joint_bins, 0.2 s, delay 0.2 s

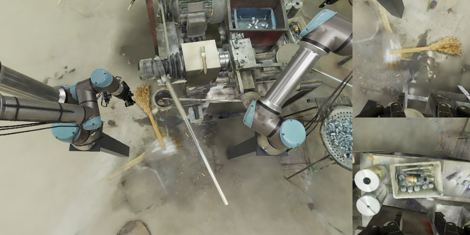R joints 58 -36 33 -77 -81 -138, 759 -770 956, -6 23 -97, -97 -25 0, 53. L joints 18 -102 158 -159 -90 0, 215 259 821, 7 -21 -97, 95 30 0, 42. Camera -184 -7 1885, 27 2 -96, 3 -100 -1

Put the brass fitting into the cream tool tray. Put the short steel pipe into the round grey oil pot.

128 128 128 128 128 128 152 128 128 128 128 128 128 121
